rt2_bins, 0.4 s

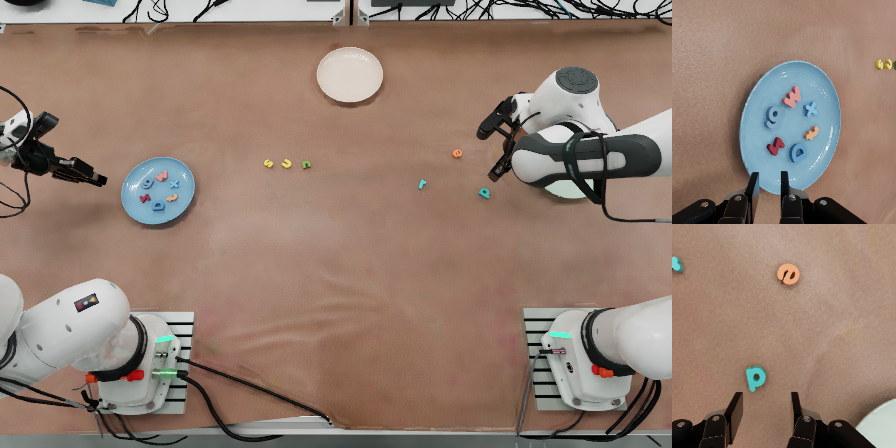R 408 -360 93, -1 1 -100, 69 -72 -1, 44. L 395 656 104, -7 -61 -79, -11 -79 61, 21. Camera -36 52 1027, 32 1 -95, -1 -100 -1

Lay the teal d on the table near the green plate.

0 123 134 120 127 129 145 129 128 129 113 127 129 129 193
